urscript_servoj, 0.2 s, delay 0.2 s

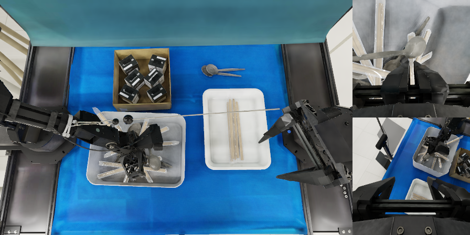R joints 20 -37 21 2 60 -2, -114 -186 373, -27 68 -69, 93 38 1, 70. L joints -9 5 43 -28 24 -2, -100 124 41, -25 -30 -92, -92 -24 32, 7. Camera -157 6 832, 26 1 -96, 0 -100 -1
servoj([0.3530, -0.6497, 0.3647, 0.0361, 1.0501, -0.0373]) # right
rq_move(2) # right
servoj([-0.1654, 0.0820, 0.7585, -0.4927, 0.4259, -0.0390]) # left
rq_move(231) # left

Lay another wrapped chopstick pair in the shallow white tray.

servoj([-0.0479, 0.2491, 0.4414, -0.4564, 1.0164, -0.1627]) # left
rq_move(255) # left
